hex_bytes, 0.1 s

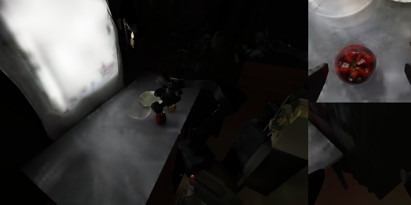R 584 351 913, -24 63 73, 95 0 32, 86. L 54 536 621, -23 93 29, 76 -1 65, 86. Camera 645, 0 62 79, 100 0 0

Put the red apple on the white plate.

8008008008008008000008008087FD7FB8027F4002
